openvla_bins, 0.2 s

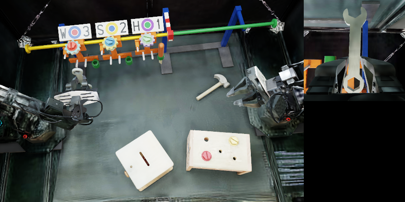R 259 -7 799, -76 36 54, 63 61 47, 37. L -269 -84 955, -8 -66 75, -99 11 -1, 21. Camera 1003, -2 -37 -93

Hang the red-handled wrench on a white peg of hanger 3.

128 128 128 128 128 128 150 126 126 131 130 127 129 0
